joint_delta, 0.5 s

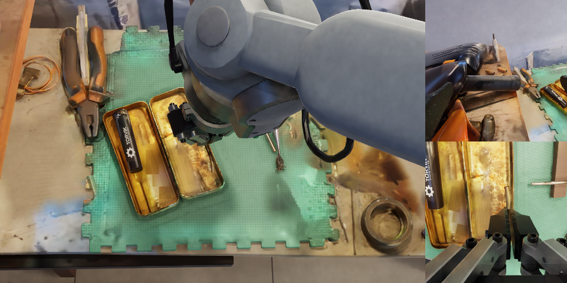R joints 15 72 -79 67 138 -41 44, 554 -34 45, 9 4 -99, 29 -96 -1, 6. L joints 102 -64 -28 -127 -19 6 -9, 419 224 221, 96 -11 -27, -12 -99 -2, 100. Camera 297 1 705, 36 -6 -93, -2 -100 6

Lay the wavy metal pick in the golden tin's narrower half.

R523518447510490508455494
